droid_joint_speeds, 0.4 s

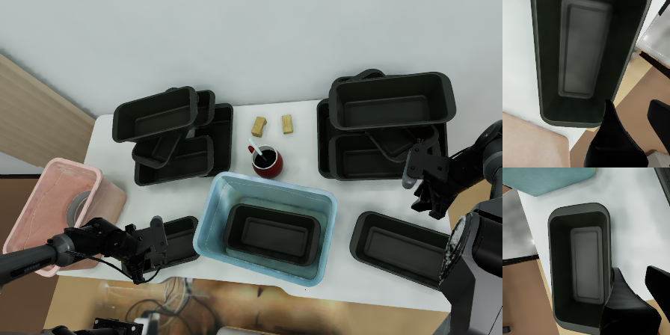R joints -25 127 -85 19 68 -105, 346 -388 150, -16 38 -91, 91 -30 -29, 29. L joints -16 99 -33 9 35 41, 191 264 138, -12 12 -99, -90 -43 6, 38. Camera 145 -218 880, 35 27 -90, 7 -96 -26

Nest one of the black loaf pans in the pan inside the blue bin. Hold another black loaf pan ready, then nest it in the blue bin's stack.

[-0.06, 0.06, 0.01, -0.07, -0.06, -0.07, 0.70, -0.04, 0.10, -0.01, 0.01, -0.04, 0.13, 0.62]
